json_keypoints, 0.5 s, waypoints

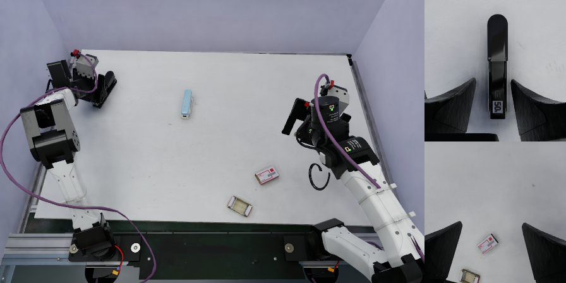R 286 -255 219, 81 -8 -58, -23 -95 -20, 94. L 556 421 40, 78 -26 -58, -33 -94 -2, 54. Camera -175 12 948, 49 -1 -87, 0 -100 1
{"right": {"points": [188.8, -245.7, 289.3, 299.3, -200.5, 230.8, 272.5, -309.4, 208.1]}, "left": {"points": [462.8, 452.4, 109.3, 543.7, 386.4, 39.5, 568.0, 456.5, 40.7]}}

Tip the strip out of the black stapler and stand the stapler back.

{"right": {"points": [188.8, -245.6, 289.4, 299.3, -200.5, 230.9, 272.6, -309.4, 208.3]}, "left": {"points": [458.0, 448.6, 104.6, 537.6, 382.2, 33.6, 561.4, 452.9, 33.3]}}
